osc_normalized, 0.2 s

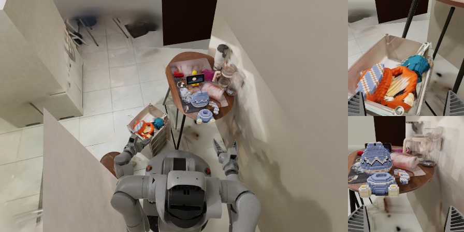R 354 -263 115, 93 -1 -37, -1 -100 1, 119. L 434 278 -55, 79 -20 -59, -25 -97 1, 119. Camera -135 48 1194, 52 1 -86, 5 -100 2

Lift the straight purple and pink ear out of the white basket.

[0.000, 0.000, 0.000, 0.000, 0.000, 0.000, -0.98, 0.141, 0.172, -0.107, 0.059, 0.111, -0.046, -0.98]
